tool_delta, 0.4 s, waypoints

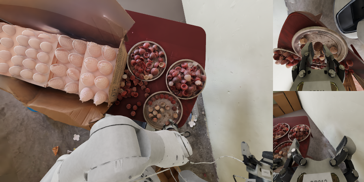R 501 407 -237, 28 29 91, 95 2 -30, 126. L 203 648 -239, 16 99 4, -87 16 -46, 30. Camera 704, 0 100 -4, 100 0 0

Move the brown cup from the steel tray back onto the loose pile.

L377531476502497446494
